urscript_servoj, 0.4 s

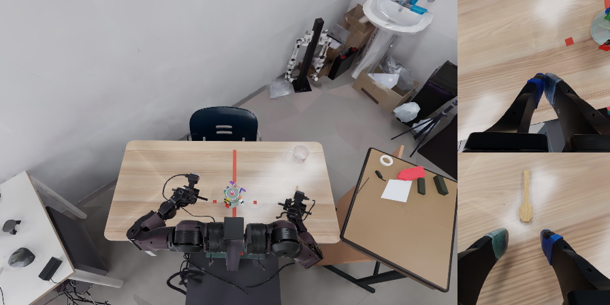R joints -8 37 -19 74 53 -21 3, 290 -320 39, 71 -25 -66, -31 -95 2, 34. L joints -15 -64 29 120 -59 23 62, 261 193 185, 41 -11 -91, -27 -96 0, 0. Camera -195 22 1337, 51 1 -86, 2 -100 0
servoj([-0.1337, 0.6507, -0.3301, 1.2913, 0.9190, -0.3626, 0.0596]) # right
rq_move(160) # right
servoj([-0.2636, -1.1240, 0.4989, 2.0946, -1.0306, 0.4025, 1.0778]) # left
rq_move(255) # left

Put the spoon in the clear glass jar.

servoj([-0.0336, 0.6176, -0.3537, 1.1530, 0.9115, -0.2972, 0.0660]) # right
rq_move(157) # right
